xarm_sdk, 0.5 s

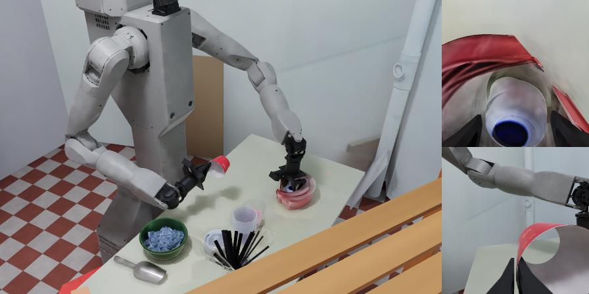R 310 -65 180, 19 95 25, 98 -18 -4, 4. L 583 147 36, 4 -10 -99, -89 46 -8, 66. Camera 1080 -1144 1175, -45 69 -56, 84 55 0
right.set_servo_cartesian([310.2, -65.0, 180.4, -9.7, -75.1, -91.2])
right.set_gripper_position(35)
left.set_servo_cartesian([583.3, 147.0, 35.7, -175.3, -3.9, -117.6])
left.set_gripper_position(620)

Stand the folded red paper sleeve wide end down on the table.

right.set_gripper_position(19)
left.set_servo_cartesian([580.7, 142.2, 72.4, -175.3, -3.9, -117.4])
left.set_gripper_position(612)
